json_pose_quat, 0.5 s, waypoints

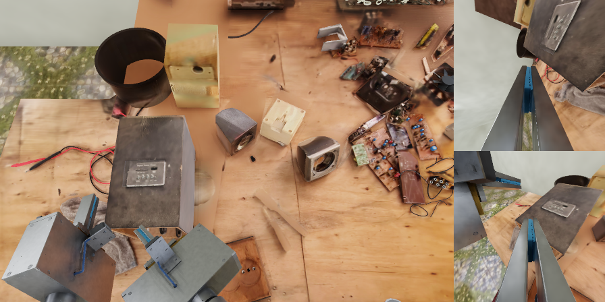R 482 -34 308, 72 47 -50, 45 -87 -17, 0. L 560 43 323, 87 -9 -49, -50 -16 -85, 0. Base. Camera 389 -157 803, 37 -11 -92, -29 -96 -1
{"right": {"position": [0.482, -0.034, 0.308], "rotation": [0.191, -0.851, -0.163, -0.461], "gripper": 0.000}, "left": {"position": [0.560, 0.043, 0.323], "rotation": [0.298, -0.642, 0.576, -0.409], "gripper": 0.000}, "base": [0.000, 0.000, 0.000]}

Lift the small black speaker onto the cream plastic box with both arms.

{"left": {"position": [0.560, 0.043, 0.322]}, "base": [0.013, -0.021, -0.002]}
